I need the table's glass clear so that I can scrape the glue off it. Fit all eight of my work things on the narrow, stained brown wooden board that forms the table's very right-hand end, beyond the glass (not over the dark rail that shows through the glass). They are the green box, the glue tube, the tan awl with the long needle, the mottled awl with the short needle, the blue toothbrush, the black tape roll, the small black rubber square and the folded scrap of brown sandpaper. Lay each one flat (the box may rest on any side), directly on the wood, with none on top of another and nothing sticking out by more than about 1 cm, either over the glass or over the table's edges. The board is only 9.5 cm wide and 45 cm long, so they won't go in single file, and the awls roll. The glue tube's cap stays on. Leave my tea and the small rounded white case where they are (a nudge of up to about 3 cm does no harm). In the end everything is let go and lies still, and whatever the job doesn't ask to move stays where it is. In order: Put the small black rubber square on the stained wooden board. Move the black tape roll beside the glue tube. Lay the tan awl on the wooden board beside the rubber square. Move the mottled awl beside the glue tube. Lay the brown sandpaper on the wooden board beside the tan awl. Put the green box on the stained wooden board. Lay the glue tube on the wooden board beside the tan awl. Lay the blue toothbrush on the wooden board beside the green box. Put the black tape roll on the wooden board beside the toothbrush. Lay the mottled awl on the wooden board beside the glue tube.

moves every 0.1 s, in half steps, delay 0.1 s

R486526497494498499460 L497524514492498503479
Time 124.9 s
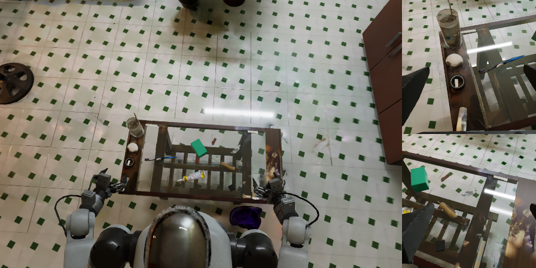C569 R572794315481557580597497525099e567752165 L406800316524558578596496473098e401755171

R472550497486496495460 L495548529486496503479
R451582496475494492462 L492574549478492506484
R439600495469492491481e576510543 L487596557468488507500e339486613
R427608495467488491492e622494565 L490600565466488507500e281428656
R427612491465488491500 L481620556461490512500e300418693
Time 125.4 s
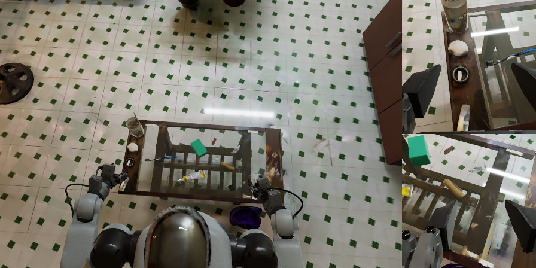C569 R563812314483572567596496529052e579753173 L405815326517570569598495481078e384759188

R429616488465488491500 L477628554459490512500e364448705
R436626482461486487500e682452719 L473618555463488509500
R446630481463486485500e617486724 L477614552465488507500
R457624488466486483500 L478614550465488507500e483496670
R469610491473492488500e517530647 L473592535475490508500e499502619
